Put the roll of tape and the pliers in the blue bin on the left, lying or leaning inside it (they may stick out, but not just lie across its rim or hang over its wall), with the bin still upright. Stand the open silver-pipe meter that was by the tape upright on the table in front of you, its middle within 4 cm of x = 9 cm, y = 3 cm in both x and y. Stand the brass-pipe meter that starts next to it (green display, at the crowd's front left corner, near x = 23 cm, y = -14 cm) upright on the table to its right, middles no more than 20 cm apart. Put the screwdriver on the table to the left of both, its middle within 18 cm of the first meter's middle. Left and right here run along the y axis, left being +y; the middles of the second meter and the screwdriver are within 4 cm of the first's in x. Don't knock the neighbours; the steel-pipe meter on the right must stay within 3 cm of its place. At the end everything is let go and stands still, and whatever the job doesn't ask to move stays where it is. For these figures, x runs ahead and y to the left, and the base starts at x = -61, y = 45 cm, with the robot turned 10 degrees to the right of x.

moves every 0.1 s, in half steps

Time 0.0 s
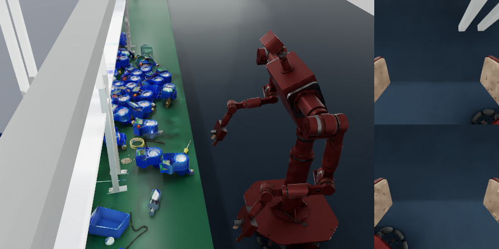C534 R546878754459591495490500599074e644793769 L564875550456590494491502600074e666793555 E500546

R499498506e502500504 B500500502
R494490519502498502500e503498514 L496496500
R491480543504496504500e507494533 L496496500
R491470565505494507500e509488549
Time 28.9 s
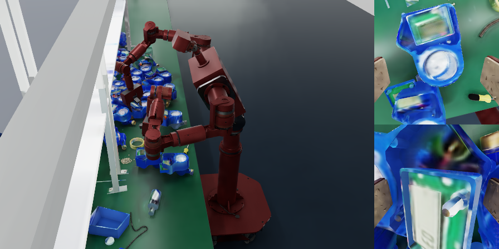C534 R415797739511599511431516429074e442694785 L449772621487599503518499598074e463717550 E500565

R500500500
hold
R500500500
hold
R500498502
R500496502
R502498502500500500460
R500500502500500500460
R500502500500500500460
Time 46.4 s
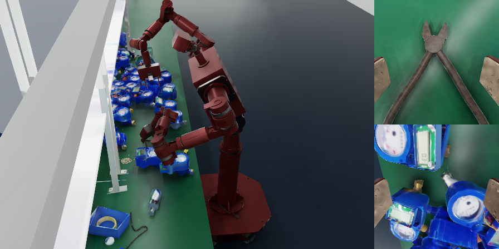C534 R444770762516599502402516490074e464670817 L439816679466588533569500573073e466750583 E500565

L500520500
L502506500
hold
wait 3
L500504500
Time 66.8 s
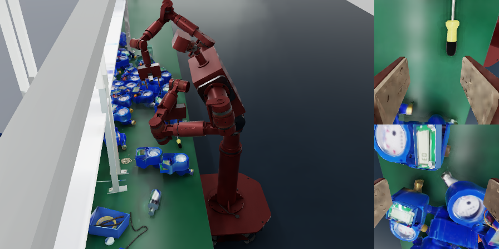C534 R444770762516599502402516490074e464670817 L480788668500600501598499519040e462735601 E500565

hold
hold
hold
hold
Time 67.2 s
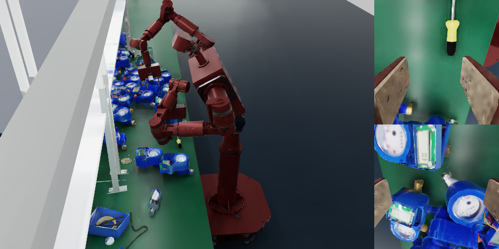C534 R444770762516599502402516490074e464670817 L480788668500600501598499519040e462735601 E500565

done
